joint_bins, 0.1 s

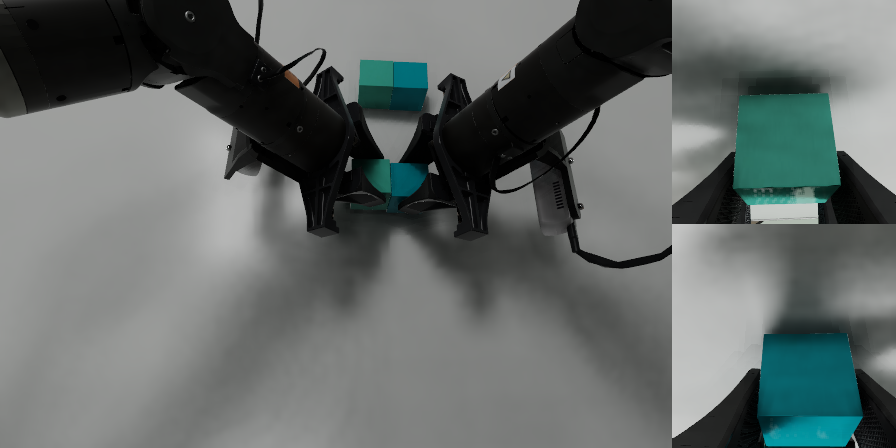R joints 23 86 -81 16 49 102, 370 -104 312, 50 47 -73, -83 4 -55, 42. L joints -42 103 -100 -12 45 -111, 365 -58 326, 43 -62 -66, 82 -4 58, 42. Camera 22 -26 495, 84 1 -55, 0 -100 -2

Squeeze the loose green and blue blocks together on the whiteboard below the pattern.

128 128 128 128 128 128 164 128 128 128 128 128 128 164
